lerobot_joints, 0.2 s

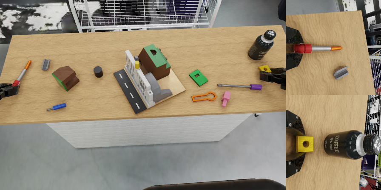R joints -13 -43 -4 -92 -27 60 23, 575 -456 109, 70 14 -70, 20 -98 0, 35. L joints -19 61 -12 -79 38 46 -32, 559 520 111, 64 -20 -74, -29 -96 0, 18. Camera 136 55 827, 45 -2 -89, -5 -100 0
{"right_j1.pos": -12.8, "right_j2.pos": -43.3, "right_j3.pos": -3.6, "right_j4.pos": -92.1, "right_j5.pos": -27.3, "right_j6.pos": 59.6, "right_j7.pos": 23.1, "right_grip.pos": 37, "left_j1.pos": -19.1, "left_j2.pos": 61.1, "left_j3.pos": -11.8, "left_j4.pos": -78.8, "left_j5.pos": 38.0, "left_j6.pos": 46.2, "left_j7.pos": -32.0, "left_grip.pos": 19}

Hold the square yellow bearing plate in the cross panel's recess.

{"right_j1.pos": -14.2, "right_j2.pos": -44.3, "right_j3.pos": -4.6, "right_j4.pos": -94.6, "right_j5.pos": -28.5, "right_j6.pos": 63.7, "right_j7.pos": 23.2, "right_grip.pos": 0, "left_j1.pos": -18.7, "left_j2.pos": 63.2, "left_j3.pos": -10.2, "left_j4.pos": -82.5, "left_j5.pos": 39.6, "left_j6.pos": 48.9, "left_j7.pos": -31.6, "left_grip.pos": 0}
